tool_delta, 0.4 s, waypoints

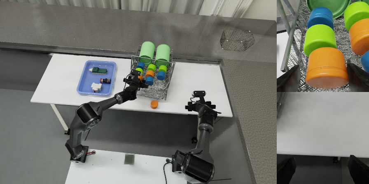R 367 808 414, 16 77 62, 98 -17 -5, 73. L 14 820 604, 17 52 83, 96 9 -25, 67. Camera 1011, 2 85 52, 100 -2 0

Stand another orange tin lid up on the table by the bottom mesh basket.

R500500500500500500501 L501500501500500500473
